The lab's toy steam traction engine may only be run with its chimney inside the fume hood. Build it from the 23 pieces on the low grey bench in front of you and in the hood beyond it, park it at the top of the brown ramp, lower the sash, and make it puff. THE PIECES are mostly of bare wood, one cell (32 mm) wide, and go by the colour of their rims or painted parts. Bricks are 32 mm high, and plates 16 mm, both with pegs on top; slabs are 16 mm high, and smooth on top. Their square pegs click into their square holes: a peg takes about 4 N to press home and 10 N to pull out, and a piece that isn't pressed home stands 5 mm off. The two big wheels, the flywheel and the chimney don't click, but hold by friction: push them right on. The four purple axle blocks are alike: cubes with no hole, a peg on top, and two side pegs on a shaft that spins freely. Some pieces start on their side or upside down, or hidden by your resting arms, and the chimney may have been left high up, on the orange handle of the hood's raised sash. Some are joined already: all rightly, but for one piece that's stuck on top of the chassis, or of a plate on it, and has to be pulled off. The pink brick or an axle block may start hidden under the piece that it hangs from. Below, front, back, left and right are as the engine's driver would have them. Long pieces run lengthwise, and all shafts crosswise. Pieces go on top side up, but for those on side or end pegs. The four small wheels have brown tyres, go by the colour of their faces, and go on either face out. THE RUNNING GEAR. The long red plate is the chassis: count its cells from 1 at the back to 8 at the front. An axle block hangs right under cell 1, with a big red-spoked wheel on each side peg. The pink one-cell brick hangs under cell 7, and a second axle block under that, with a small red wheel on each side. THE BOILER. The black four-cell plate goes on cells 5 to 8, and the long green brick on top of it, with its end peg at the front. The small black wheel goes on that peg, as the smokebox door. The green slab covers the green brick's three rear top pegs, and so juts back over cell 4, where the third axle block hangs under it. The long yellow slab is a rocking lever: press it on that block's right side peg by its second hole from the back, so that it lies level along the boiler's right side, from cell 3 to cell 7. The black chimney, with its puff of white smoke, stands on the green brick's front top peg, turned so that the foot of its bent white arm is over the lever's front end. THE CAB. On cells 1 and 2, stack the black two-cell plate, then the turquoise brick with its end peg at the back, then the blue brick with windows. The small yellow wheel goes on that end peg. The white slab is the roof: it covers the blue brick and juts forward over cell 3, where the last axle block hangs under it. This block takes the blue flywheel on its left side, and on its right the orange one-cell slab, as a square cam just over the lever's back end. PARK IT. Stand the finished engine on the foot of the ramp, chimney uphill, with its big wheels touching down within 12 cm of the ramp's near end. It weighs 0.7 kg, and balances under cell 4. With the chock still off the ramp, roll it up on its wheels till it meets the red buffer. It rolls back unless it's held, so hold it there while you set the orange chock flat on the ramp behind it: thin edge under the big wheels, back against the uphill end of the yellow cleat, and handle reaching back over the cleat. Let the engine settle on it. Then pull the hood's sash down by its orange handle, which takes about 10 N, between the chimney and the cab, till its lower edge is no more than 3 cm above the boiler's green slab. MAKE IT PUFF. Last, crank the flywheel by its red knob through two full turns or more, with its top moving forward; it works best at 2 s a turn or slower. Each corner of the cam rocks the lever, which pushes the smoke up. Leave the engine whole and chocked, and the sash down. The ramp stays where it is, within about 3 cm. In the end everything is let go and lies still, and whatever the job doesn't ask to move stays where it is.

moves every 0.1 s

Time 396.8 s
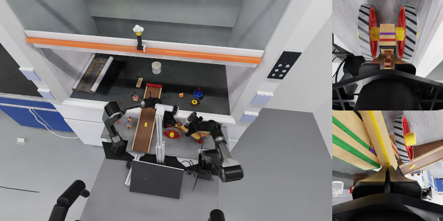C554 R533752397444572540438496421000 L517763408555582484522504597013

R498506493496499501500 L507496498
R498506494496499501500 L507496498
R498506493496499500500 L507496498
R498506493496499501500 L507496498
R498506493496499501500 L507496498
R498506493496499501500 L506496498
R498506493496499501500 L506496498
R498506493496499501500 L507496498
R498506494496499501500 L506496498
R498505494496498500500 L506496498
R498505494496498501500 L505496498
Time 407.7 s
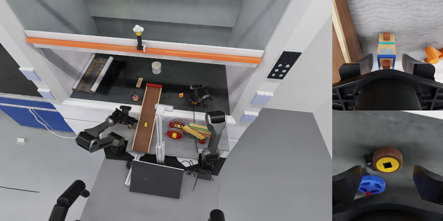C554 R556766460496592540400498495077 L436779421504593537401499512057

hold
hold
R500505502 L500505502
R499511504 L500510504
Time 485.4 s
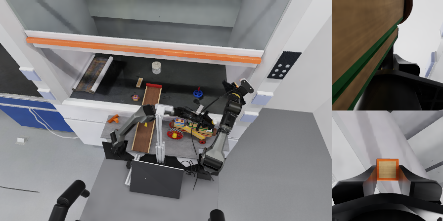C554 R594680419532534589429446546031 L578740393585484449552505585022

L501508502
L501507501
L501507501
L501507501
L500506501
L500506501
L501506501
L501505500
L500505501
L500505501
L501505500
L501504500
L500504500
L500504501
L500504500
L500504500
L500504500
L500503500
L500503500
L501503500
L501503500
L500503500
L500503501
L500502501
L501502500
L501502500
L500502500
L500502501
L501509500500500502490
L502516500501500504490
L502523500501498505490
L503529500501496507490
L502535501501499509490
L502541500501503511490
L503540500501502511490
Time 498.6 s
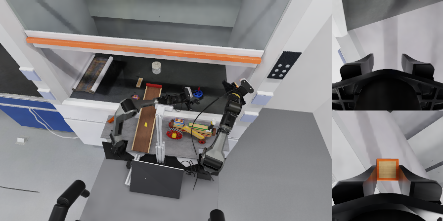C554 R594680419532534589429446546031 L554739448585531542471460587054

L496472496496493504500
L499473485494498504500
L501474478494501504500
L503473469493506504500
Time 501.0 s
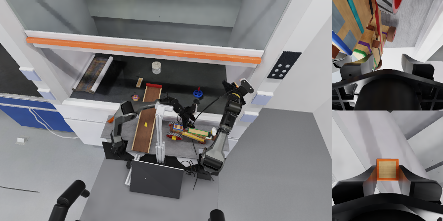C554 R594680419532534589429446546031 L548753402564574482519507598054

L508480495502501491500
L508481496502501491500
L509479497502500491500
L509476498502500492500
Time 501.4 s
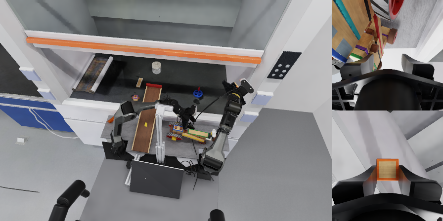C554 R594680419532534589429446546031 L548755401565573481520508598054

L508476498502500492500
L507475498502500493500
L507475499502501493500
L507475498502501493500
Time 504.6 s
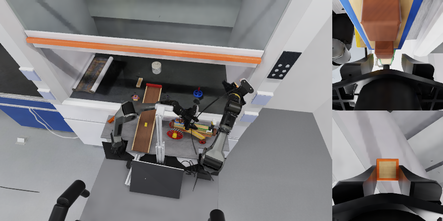C554 R594680419532534589429446546031 L553753401572567482521504598047

L499512497499500502460
L499511497499500502475
L498511498500500502485
L498511498499500502485
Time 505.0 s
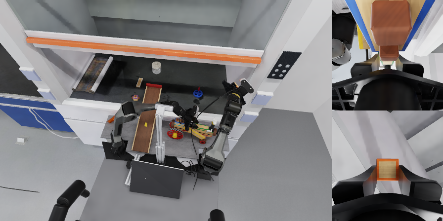C554 R594680419532534589429446546031 L553753400572567482521504598031

L498510499499500503485
L498509499
L498509499
L498509500
L498508500
L498508499
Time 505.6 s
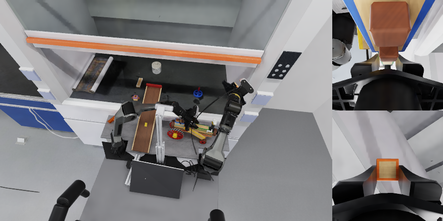C554 R594680419532534589429446546031 L553753400572567482521503598031

L498507499
L498507499
L498507499
L498506499
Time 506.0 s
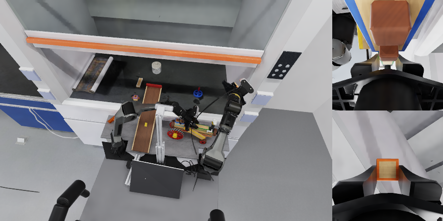C554 R594680419532534589429446546031 L553753400572567482521503598031

L498506499
L498506498
L499505498
L498505498
L498505499
L498506499
L498506499
L498506498
L498505498
L498505498499501501514
L498506499499501501511
L499505499500501501507
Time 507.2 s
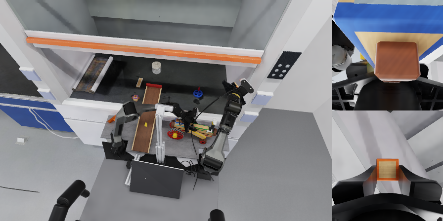C554 R594680419532534589429446546031 L552759399568570480520507598041

L503487501503501496500
L503488501502501496500
L502489501502501496500
L503491501502501497500
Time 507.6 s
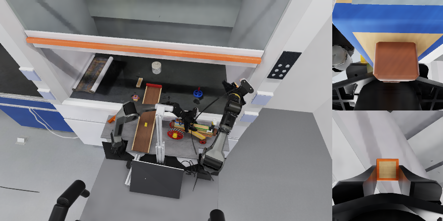C554 R594680419532534589429446546031 L552758399569570480521507597041

L504494501502500497500
L504495501
L505496501
L505496502
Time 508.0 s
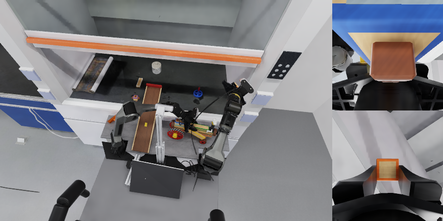C554 R594680419532534589429446546031 L552758399569570480522506597041

L504496502
L504496502500498498474
L504496502500498498474
L503496501500499498484
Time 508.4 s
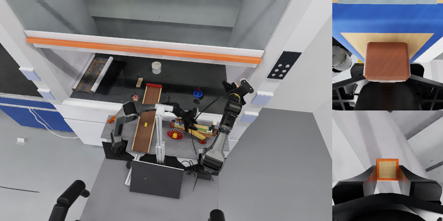C554 R594680419532534589429446546031 L552758399569570481522505598031

L503496501500499498484
L503497501500499498484
L503497501
L503497501
L503497501
L502498500
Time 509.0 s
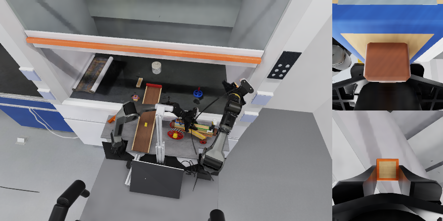C554 R594680419532534589429446546031 L553758399570569481521505598031

L502498500
hold
hold
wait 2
L501485501
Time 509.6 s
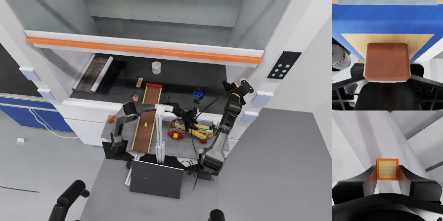C554 R594680419532534589429446546031 L553758399570569482521505598031

L501472502500499498490
L498457506499496497490
L496442510499494495490
L493430518499491492490
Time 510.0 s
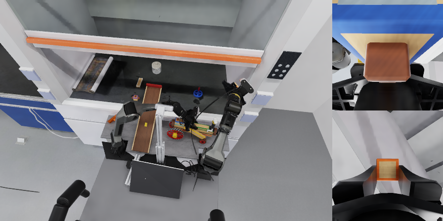C554 R594680419532534589429446546031 L552755400568571482518508598031

L490421524500488488490
L493433521501489488490
L491435524501488488490
L489434527501486488490
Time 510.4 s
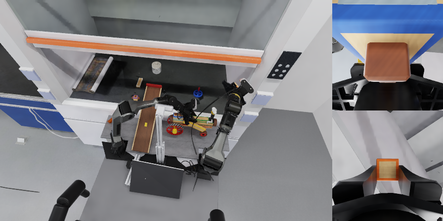C554 R594680419532534589429446546031 L550743406572568489507509599031

L487432535501483487490
L487429542502481487490
L491435548504481488490
L494443550505481490490
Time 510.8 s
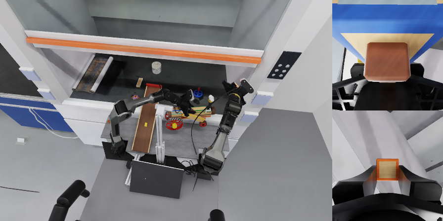C554 R594680419532534589429446546031 L546733417575566501490510599031

L496451540506485491490
L497456541506486492490
L498460545506485493490
L499463540506487493490
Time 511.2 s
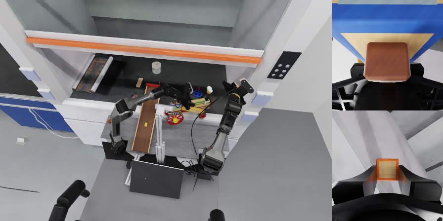C554 R594680419532534589429446546031 L546730428574567512477508597031

L497461545507485492490
L496458548508484492490
L496457542508486491490
L494457545509484491490
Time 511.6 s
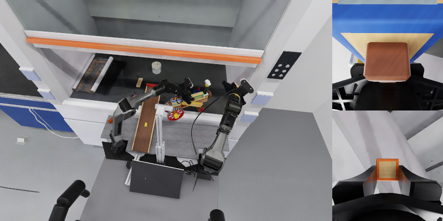C554 R594680419532534589429446546031 L545729440570568522465506593031

L492458548509483491490
L493458542509485491490
L491458545510484491490
L489458549510483491490
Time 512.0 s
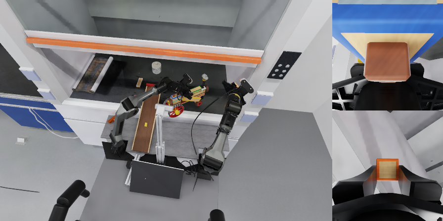C554 R594680419532534589429446546031 L543730451564569532451505587031

L490457542510486490490
L488457546511485490490
L486457549511484490490
L488455542512485490490
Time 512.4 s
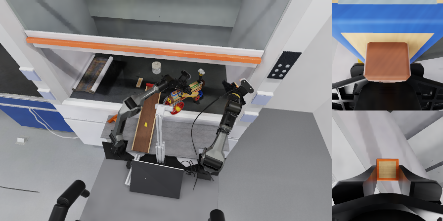C554 R594680419532534589429446546031 L541733462559570541439504579031

L485454545512484490490
L482453548513483490490
L484451541513486490490
L480451544514485491490
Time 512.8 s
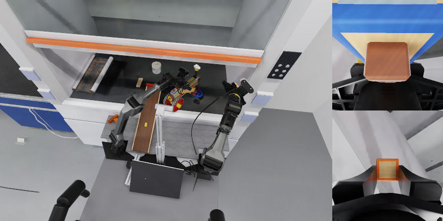C554 R594680419532534589429446546031 L538735473552570549428504569031

L477451547514484491490
L480450540514486491490
L479456537514487492490
L480461534513488494490
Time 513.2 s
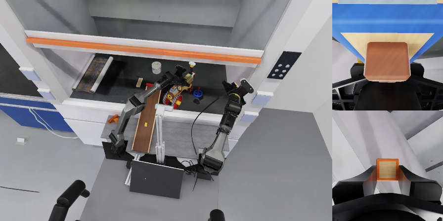C554 R594680419532534589429446546031 L533738482544570556419504559031

L484457526513491494490
L489461522512494495490
L491461519512496496490
L493459518512497495490
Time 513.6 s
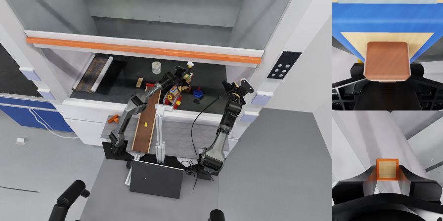C554 R594680419532534589429446546031 L533742486540572557417503555031

L493461517511497496490
L492464517511498496490
L491467516510498497490
L491468515509498497490
